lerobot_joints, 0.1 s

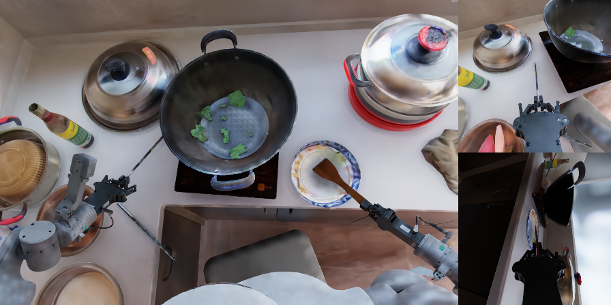R joints -76 12 43 -118 -75 -54 -30, 169 -324 69, 85 46 -27, 26 8 96, 7. L joints -77 87 88 -120 -80 35 -6, 425 242 128, 56 -44 -70, -60 -80 1, 6. Camera 138 -55 873, 33 1 -94, -31 -94 -12
{"right_j1.pos": -75.7, "right_j2.pos": 11.6, "right_j3.pos": 43.2, "right_j4.pos": -118.4, "right_j5.pos": -74.5, "right_j6.pos": -53.8, "right_j7.pos": -30.0, "right_grip.pos": 10, "left_j1.pos": -76.6, "left_j2.pos": 87.2, "left_j3.pos": 88.1, "left_j4.pos": -120.5, "left_j5.pos": -80.4, "left_j6.pos": 34.8, "left_j7.pos": -5.9, "left_grip.pos": 9}

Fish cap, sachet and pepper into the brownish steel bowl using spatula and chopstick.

{"right_j1.pos": -75.3, "right_j2.pos": 11.7, "right_j3.pos": 42.9, "right_j4.pos": -118.0, "right_j5.pos": -75.0, "right_j6.pos": -53.7, "right_j7.pos": -30.4, "right_grip.pos": 0, "left_j1.pos": -76.6, "left_j2.pos": 86.6, "left_j3.pos": 88.2, "left_j4.pos": -119.9, "left_j5.pos": -80.1, "left_j6.pos": 36.7, "left_j7.pos": -6.0, "left_grip.pos": 0}
